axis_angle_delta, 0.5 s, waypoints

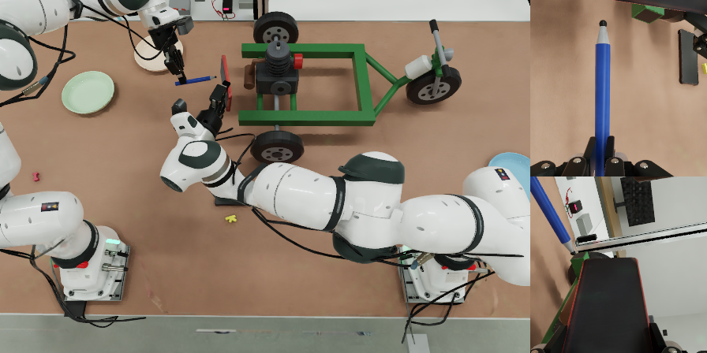R 443 114 229, 94 -32 -13, 7 -18 98, 76. L 536 273 172, -50 -27 -82, -85 -1 52, 12. Camera -171 -11 1026, 38 0 -92, 1 -100 0

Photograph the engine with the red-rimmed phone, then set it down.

right position: -12.9 -11.4 1.4; rotation: 0.74 -0.23 -0.63 43.2; gripper: 6.0
left position: -5.9 5.8 -3.0; rotation: 0.48 -0.34 0.81 16.7; gripper: 0.0
